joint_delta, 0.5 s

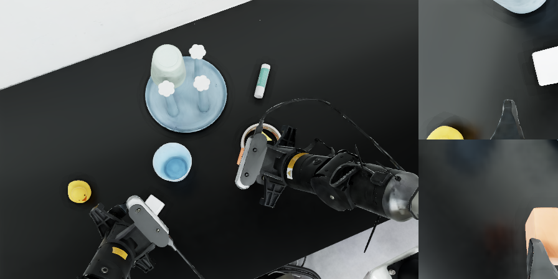R joints 28 98 -39 13 5 -37, 310 -129 94, 42 23 -88, 74 -65 18, 25. L joints -28 101 -35 16 -3 30, 307 127 78, 45 -25 -86, -88 -29 -38, 51. Camera 226 8 765, 23 -10 -97, -41 -91 0

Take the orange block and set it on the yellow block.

R431518586351275735496 L655559552843253183501
